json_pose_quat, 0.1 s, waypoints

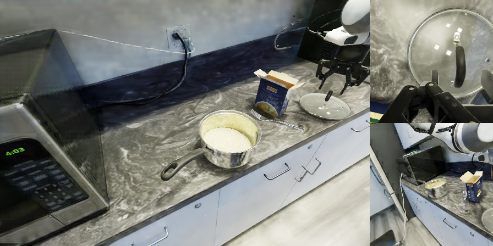R 600 -241 82, 1 0 -100, -92 -40 -1, 60. Camera 323 458 466, 69 -29 -67, -45 -89 -8
{"arm": {"position": [0.600, -0.241, 0.082], "rotation": [0.003, -0.837, 0.547, -0.002], "gripper": 0.060}}

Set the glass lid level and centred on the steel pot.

{"arm": {"position": [0.598, -0.245, 0.068], "rotation": [0.001, -0.837, 0.548, -0.001], "gripper": 0.020}}
